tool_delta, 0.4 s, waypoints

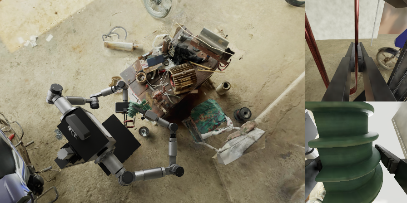R -131 1288 258, -89 -8 45, 7 -100 -5, 60. L -210 1455 157, 4 4 -100, -100 -5 -4, 4. Camera 1746, 0 97 23, 100 0 0

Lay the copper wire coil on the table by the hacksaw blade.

R487506489500481499459 L500500500500500500496
